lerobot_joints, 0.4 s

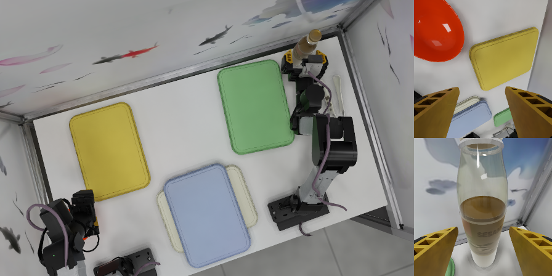R joints -21 122 40 75 0 -1, 461 -485 97, 93 -36 -10, -36 -93 0, 83. L joints 5 63 51 -61 8 -70, 226 308 149, 31 -10 -94, 91 -27 33, 73. Camera 230 -65 1212, 7 -3 -100, -34 -94 0
{"right_j1.pos": -20.9, "right_j2.pos": 121.8, "right_j3.pos": 40.0, "right_j4.pos": 75.5, "right_j5.pos": 0.1, "right_j6.pos": -0.6, "right_grip.pos": 88, "left_j1.pos": 4.8, "left_j2.pos": 62.6, "left_j3.pos": 51.1, "left_j4.pos": -60.9, "left_j5.pos": 7.6, "left_j6.pos": -69.6, "left_grip.pos": 78}

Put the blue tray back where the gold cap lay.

{"right_j1.pos": -20.8, "right_j2.pos": 99.5, "right_j3.pos": 27.4, "right_j4.pos": 58.0, "right_j5.pos": 0.6, "right_j6.pos": -0.6, "right_grip.pos": 88, "left_j1.pos": 4.8, "left_j2.pos": 62.6, "left_j3.pos": 51.1, "left_j4.pos": -60.9, "left_j5.pos": 7.6, "left_j6.pos": -69.6, "left_grip.pos": 78}
